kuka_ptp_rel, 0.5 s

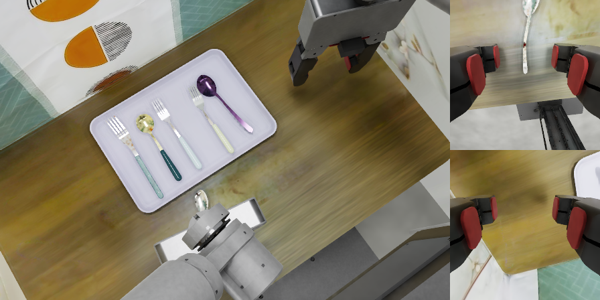R joints 38 107 81 60 -162 -69 21, 442 -293 112, 0 0 -100, 35 94 0, 106. L joints -71 113 -158 108 14 44 -71, 275 119 50, 1 -1 -100, -20 -98 1, 106. Camera 222 128 1032, 20 -14 -97, -56 -83 0

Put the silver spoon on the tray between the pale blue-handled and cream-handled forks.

R: GRIP(105.9)
L: PTP_REL {A1 0.70, A2 -0.11, A3 0.62, A4 -0.68, A5 0.03, A6 0.84, A7 -0.84}
L: GRIP(105.1)
